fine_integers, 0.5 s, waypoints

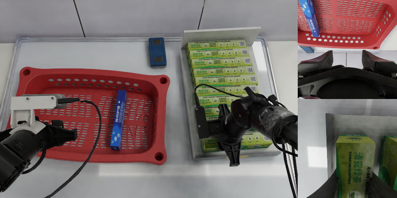R 243 -204 79, -2 6 -100, 100 4 -1, 26. L 247 223 242, 59 -1 -81, 1 100 -1, 54. Camera 7 0 868, 43 -1 -90, -3 -100 0
24338,-20393,7862,-21360,-22262,-537,2650,24684,22263,24169,99,25089,-135,5373

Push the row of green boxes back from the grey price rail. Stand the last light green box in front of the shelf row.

24286,-20179,8554,-21409,-22118,-710,5000,24684,22263,24169,96,25077,-145,5364
